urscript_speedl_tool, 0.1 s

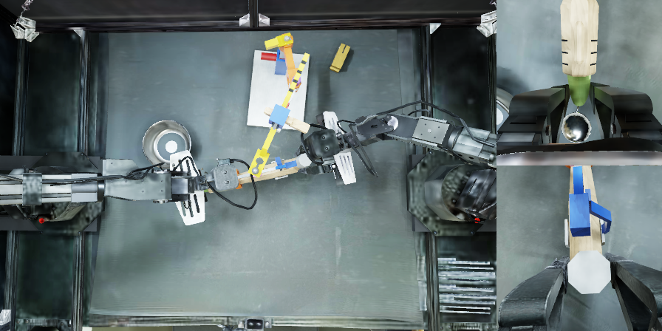R 97 751 67, -71 67 -23, -24 8 97, 28. L -134 799 9, 16 99 -1, 24 -4 -97, 17. Camera 855, -2 100 8, 100 2 0

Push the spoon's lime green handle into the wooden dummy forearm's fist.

speedl(in_tool([0.000, 0.000, 0.000, 0.00, 0.00, 0.00]), a=5) # right
rq_move(255) # right
speedl(in_tool([0.003, -0.003, 0.001, 0.05, -0.01, -0.01]), a=5) # left
rq_move(255) # left
